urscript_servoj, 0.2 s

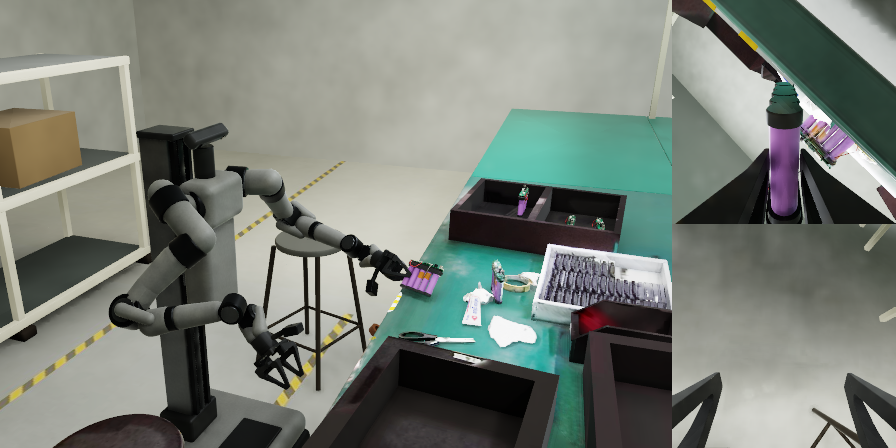R joints 34 44 16 -150 38 57 20, 432 -277 -65, 74 -11 -66, 5 -97 22, 89. L joints 2 52 -11 -117 -95 -3 0, 596 196 44, 91 -39 -11, 22 71 -67, 21. Torso joints 473. Base. Camera 1042 -1502 844, -35 87 -34, 93 37 0
servoj([0.5946, 0.7653, 0.2814, -2.6113, 0.6592, 0.9900, 0.3449]) # right
rq_move(3) # right
servoj([0.0401, 0.9049, -0.1913, -2.0486, -1.6641, -0.0533, 0.0020]) # left
rq_move(194) # left
set_torso([0.473])
set_base([0.000, 0.000, 0.0000])

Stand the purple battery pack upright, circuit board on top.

servoj([0.0053, 0.9126, -0.2180, -2.0346, -1.7944, -0.0430, -0.0117]) # left
rq_move(255) # left
set_base([0.000, 0.000, -0.0004])
